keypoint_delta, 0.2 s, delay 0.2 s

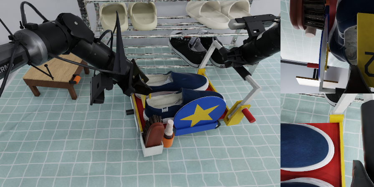R 282 333 448, -11 82 56, 98 -1 20, 25. L 9 329 345, 70 71 9, -18 5 98, 39. Camera 538, -1 72 69, 100 1 0

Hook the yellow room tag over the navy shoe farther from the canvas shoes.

R501501501498500498506500500 L503510501508498461494502538
